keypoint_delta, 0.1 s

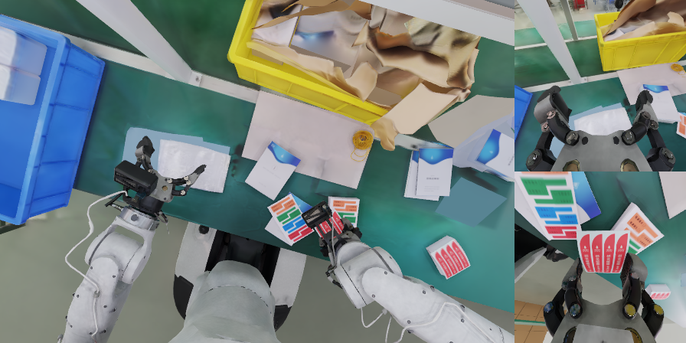R 204 709 -242, 1 100 0, 83 -1 55, 73. L -182 574 -10, 42 29 86, 90 1 -44, 120. Camera 782, -1 100 -10, 100 1 0

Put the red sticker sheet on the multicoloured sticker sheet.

R462501506505500503496500497
